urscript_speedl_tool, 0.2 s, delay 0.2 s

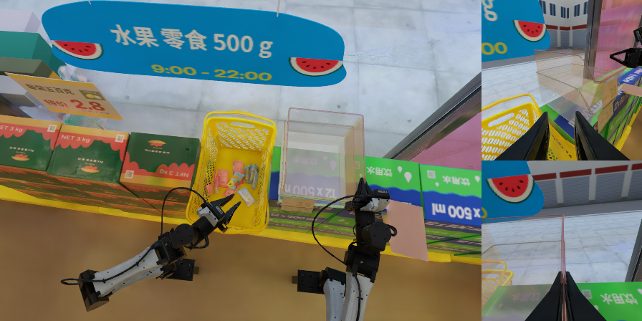R 369 929 271, 8 2 100, 99 8 -8, 3. L -31 940 216, 75 -5 66, 66 0 -75, 29. Camera 1408, -1 94 35, 100 1 0

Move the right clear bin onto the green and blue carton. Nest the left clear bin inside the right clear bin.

speedl(in_tool([0.000, -0.002, -0.001, 0.03, 0.00, -0.01]), a=5) # right
rq_move(255) # right
speedl(in_tool([0.000, 0.000, 0.000, 0.00, 0.00, 0.00]), a=5) # left
rq_move(179) # left
